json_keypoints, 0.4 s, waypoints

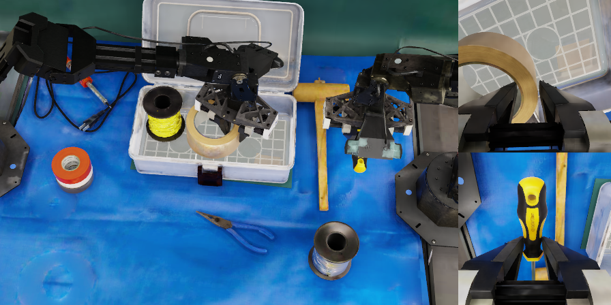R 51 -277 138, 2 2 -100, 0 100 2, 19. L 79 -45 80, 1 2 -100, -36 -93 -2, 19. Camera -643 -97 1200, 52 5 -85, 9 -100 0
{"right": {"points": [48.3, -279.3, 258.4, 50.6, -296.0, 138.0, 50.6, -257.5, 138.9]}, "left": {"points": [78.9, -47.4, 200.3, 72.4, -63.6, 79.9, 86.6, -26.9, 80.7]}}

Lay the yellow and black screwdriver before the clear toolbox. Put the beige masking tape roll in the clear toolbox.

{"right": {"points": [48.7, -280.3, 254.2, 50.1, -289.4, 134.2, 50.1, -269.4, 134.3]}, "left": {"points": [80.4, -47.3, 163.6, 77.3, -54.8, 43.5, 84.2, -36.0, 43.8]}}
